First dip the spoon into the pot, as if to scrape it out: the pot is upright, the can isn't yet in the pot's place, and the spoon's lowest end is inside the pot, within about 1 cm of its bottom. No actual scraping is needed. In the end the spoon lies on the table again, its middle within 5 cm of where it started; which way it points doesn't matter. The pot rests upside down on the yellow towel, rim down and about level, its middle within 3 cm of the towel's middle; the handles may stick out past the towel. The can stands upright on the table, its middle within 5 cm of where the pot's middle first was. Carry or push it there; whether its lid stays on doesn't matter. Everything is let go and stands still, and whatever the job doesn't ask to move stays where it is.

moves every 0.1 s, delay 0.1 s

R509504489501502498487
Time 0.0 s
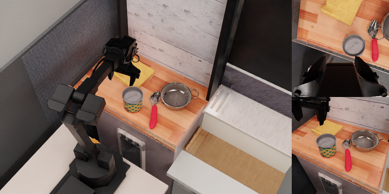C555 R480713414488599506404487526056

R517507478503504496487
R522509470504506495493
R517503479504505496500
R519506481502504496500
R523512480501503495500
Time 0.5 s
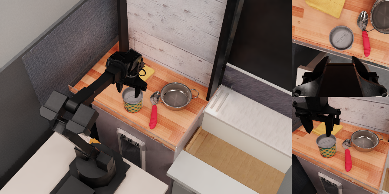C555 R486717406493599509405491529044

R526516475500505495500
R518510483501505496500
R516515493498499498500
R518521500497493498500
R518524501496493500500
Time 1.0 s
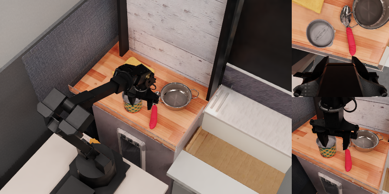C555 R496723399501600509404498528044

R513519500496496501500
R510515503497496500500
R509513506498494500500
R508513506498494500500
R508509506499496500500
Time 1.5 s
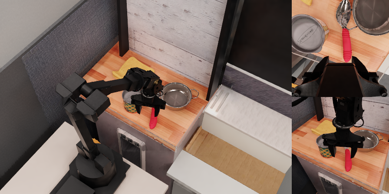C555 R500733399499600502402499517044

R507507505499497500500
R506505505500497499500
R506505505500497499500
R506505505500497499500
R506505505500497499500
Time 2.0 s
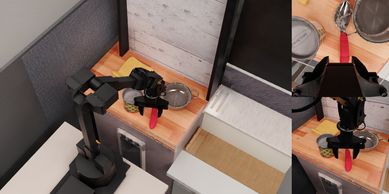C555 R502737401499600500401499512044

R505503504
R504500504
R503498503
R503498503
R503498503
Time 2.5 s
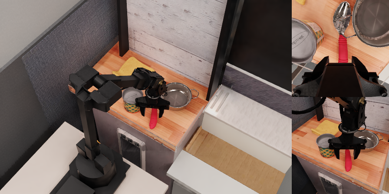C555 R503738402499600499400499510044

R503498503
R502498502
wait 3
R501507500
R501512500
R500514498
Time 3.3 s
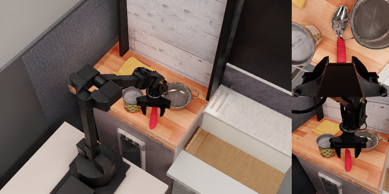C555 R504739403501600501400500509044

R499511497
R499510496
R499509497
R499509496
R498510496
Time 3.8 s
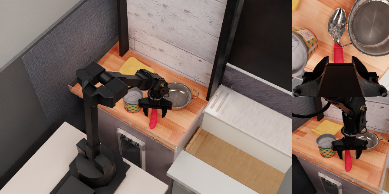C555 R505743404502600502400502509044

R498509495
R498506496
R498503496
R498502496
R498502496
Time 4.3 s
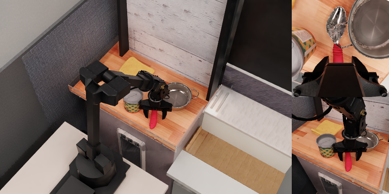C555 R506745404502600502400502509044

R497502496
R497502496
R498501497
hold
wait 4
R500500500500499501460
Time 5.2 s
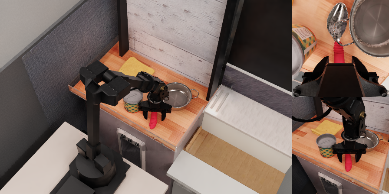C555 R505745403501600501400501509044

R500500500500499501460
R500500500500500500470
R500500501500500500479
R500500500500500500479
R500500500500500500479
R500493496495495500490
R500485493491491500490
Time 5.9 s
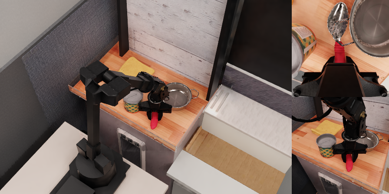C555 R505745402501600500400501507022

R500483490489488500490
R500485489489488499490
R499484488490489499490
R496484485489491499490
R493482486491498498490
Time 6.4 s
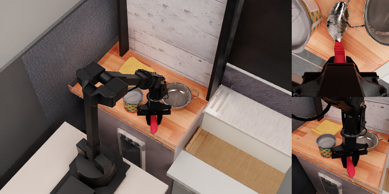C555 R504741394500598478400498492022

R490479487493504498490
R494472497496505499490
R499467506498505500490
R504477511498511501490
R508488515499516501490
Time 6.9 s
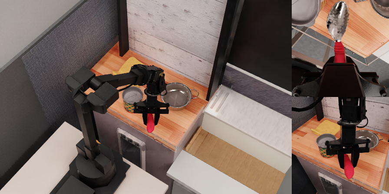C555 R502730390496594466400496501022

R508494514497518502490
R508496514495519503490
R508495514495519504490
R508495513495519504490
R509494512494519504490
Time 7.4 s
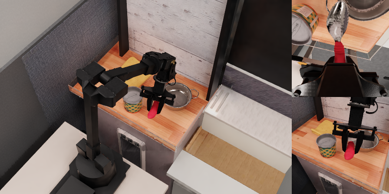C555 R504725396482591464406494532022

R509494513494519504490
R509493513494519504490
R508493512493519504490
R509492512492518505490
R509492513492518505490
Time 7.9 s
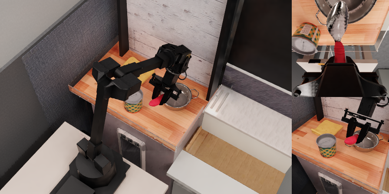C555 R507722402462585462422494563022

R507496508496511503490
R504499503499503501490
R501499501
R501498502
R501498502
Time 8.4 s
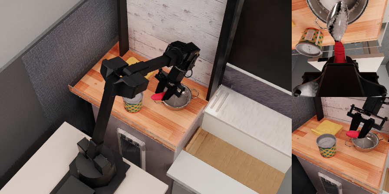C555 R509721404455581463431495572022

R501498501
hold
hold
R501509502
R502516502
R501519502
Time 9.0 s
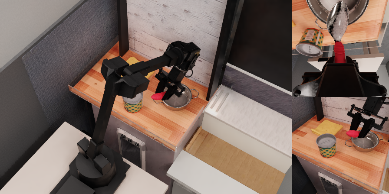C555 R509721405454581463431495572022

R501517501
R501514501
R501511501
R501510500
R500510500
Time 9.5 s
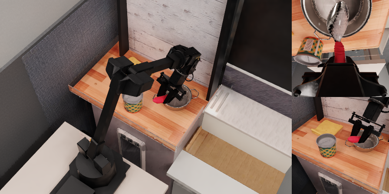C555 R510727406454581463432495573022

R500509500
R500509500
R500507500
R499505499
R499503499
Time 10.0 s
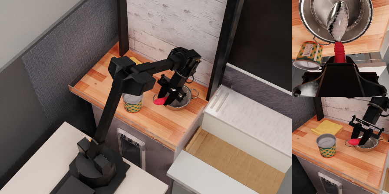C555 R511730407455581463432495573022

R500502499
R500502499
R499502499
R499502499
hold
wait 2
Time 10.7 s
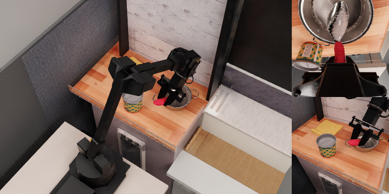C555 R511731407455581463432495573022

R492495502503502492490
R485490504505504484490
R480485503506506482490
R480482506508505481490
R482485504509506483490
R485487502509507484490
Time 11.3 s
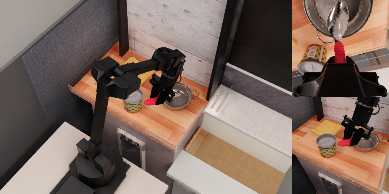C555 R505729407471592475441503581022

R489489498509509485490
R491491496509510486490
R494493494509512488490
R497494493509513489490
R500496491509515490490
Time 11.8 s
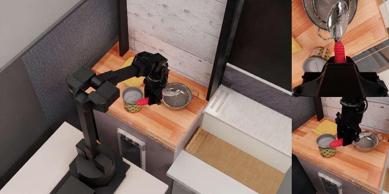C555 R501727405490599492460503591022

R502498490509516490490
R504499488508517491490
R505500487508517492490
R505504487508518493490
R504508487507519494490
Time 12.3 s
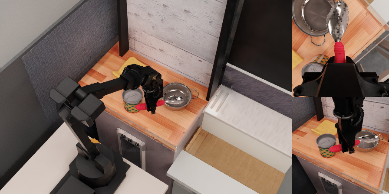C555 R501728401504600507486494599022

R498518494500510500490
R493523500495502504490
R492523504494499505490
R492518503495499504490
R494515503497498502490
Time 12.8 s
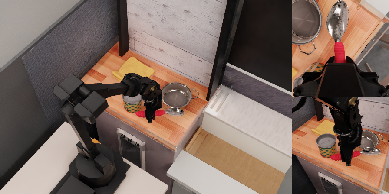C555 R501736399505600505500495600022

R496513503
R496513502498498502490
R496511503498498502490
R497509503
R497507503
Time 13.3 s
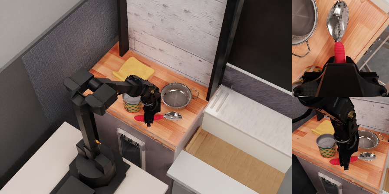C555 R500742399502600502499498600022

R497507503499498501490
R497508502
R497506502
R497503503
R497501502
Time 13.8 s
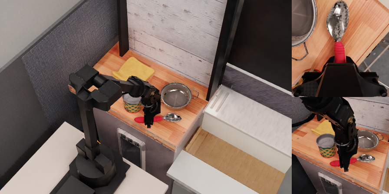C555 R500745399502600501498499600022

R497500502
R497501502
R498501502
R498500502
R498500502
R499500502
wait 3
R499500501500499500514
R499500501500499500513
R505478503499498499511
R515456503498500497500
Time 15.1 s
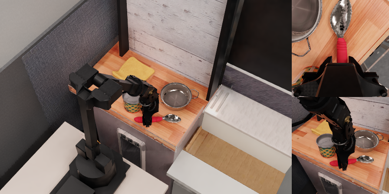C555 R498745400500600499494501600033

R524455510494496494500
R531461518493493491500
R521477517488491494500
R511487514486490495500
R503496511484490497500
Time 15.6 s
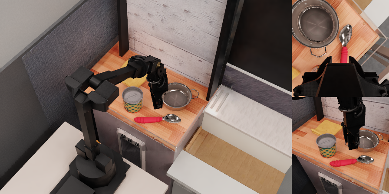C555 R506729405510598485482517597033

R501496511483490497500
R500497511483490497500
R499499510483491496500
R499499510483492495500
R498499510483492495500
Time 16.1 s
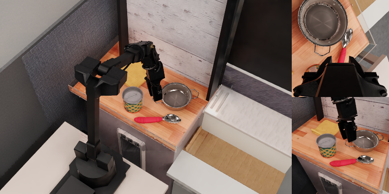C555 R506728410520589459467546583033

R498499510483492494500
R498500510483493493500
R498499510484494492500
R499500508487496493500
R500499507489497494500
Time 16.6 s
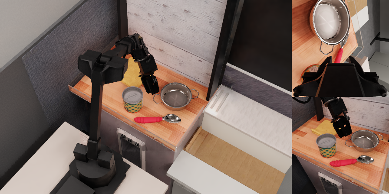C555 R504729415536571439463570561033

R501498506490498494500
R501499505490498493500
R501498506491498493500
R501498504493499495500
R502498502497500497500
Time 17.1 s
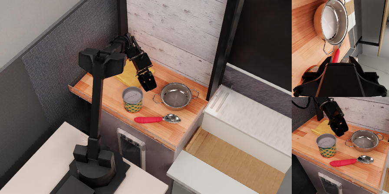C555 R502729418546556431467583545033

R504497500
R505497499
R505496498
R505496499501503498500
R504497499
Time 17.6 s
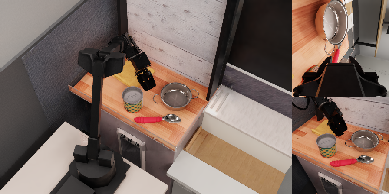C555 R502729419548554430467584543033

R504499499
R502499499
hold
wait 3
R503506498500501500522
R504512497500501500522
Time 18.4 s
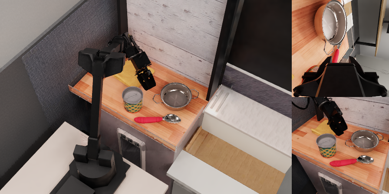C555 R502728419548554430469584544038

R507516493500501501513
R507517491
R506512492
R505509490
R505508490
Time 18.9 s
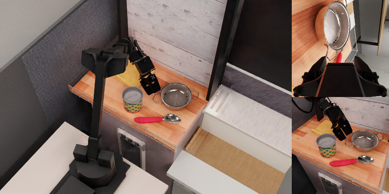C555 R505733417547555430470584545055

R504507491
R504505492
R504505492
R504505491
R504505492
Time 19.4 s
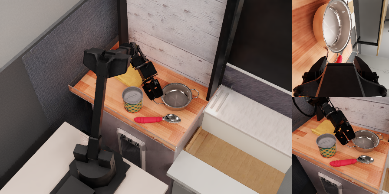C555 R507735414547554430470584545055

R502503494
R500502496
R500502497
R500502498
R500501498
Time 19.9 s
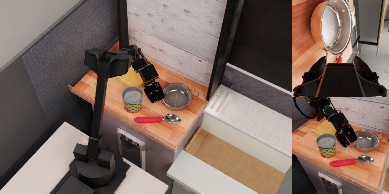C555 R508736413546554429470584544055

R500501498
hold
hold
hold
R500500500500501500460
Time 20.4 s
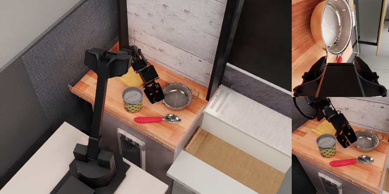C555 R508737412546554429469584544055

R500499500499501500460
R500497500500500500460
R500496501500500500477
R500494500500500500492
R499492500
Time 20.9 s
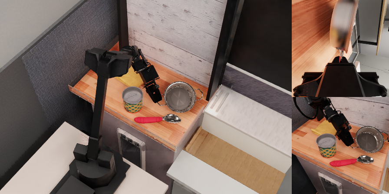C555 R508737412546553429470585544004

R499490501
R500488501
R499486501
R499485501
R493479505506499499497
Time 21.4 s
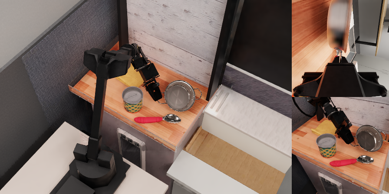C555 R508734412546553429468584543003

R487472509512497499497
R484474513517494499497
R483482514518492499497
R485489512514493499497
R488491509510496500497
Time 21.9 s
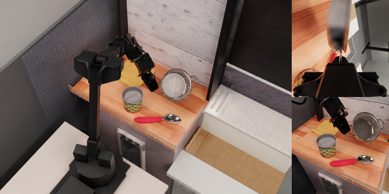C555 R504725415550565443466575557003

R491493507508497500497
R491493507508497500497
R491493507508497500497
R493493506506498499497
R494495503503499499497
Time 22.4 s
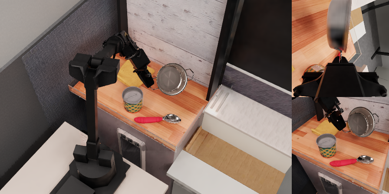C555 R502723418552572454464568564003

R495497502
R496497502
R497497502
R496497502
R497498502
R498499501
